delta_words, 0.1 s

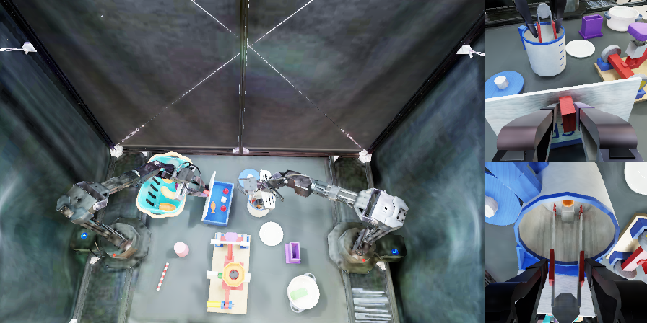R 67 1117 394, -49 87 -2, 8 2 -100, 40. L -127 1113 414, 84 48 -27, -31 2 -95, 15. Camera 1247, 2 90 44, 100 -2 0

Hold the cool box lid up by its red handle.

R right 1 down 2 near 1 close 8 L right 1 up 2 tipright 1 close 5
